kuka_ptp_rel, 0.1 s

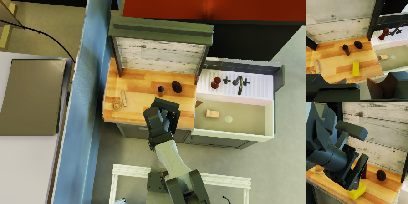R joints 26 69 19 -1 25 27, 245 59 178, 69 -13 -71, -19 -98 0, 63. Camera -35 76 1418, 27 3 -96, 10 -100 0

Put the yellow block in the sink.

PTP_REL {A1 -1.32, A2 5.24, A3 -0.06, A4 6.49, A5 -0.47, A6 -0.75}
GRIP(62.2)
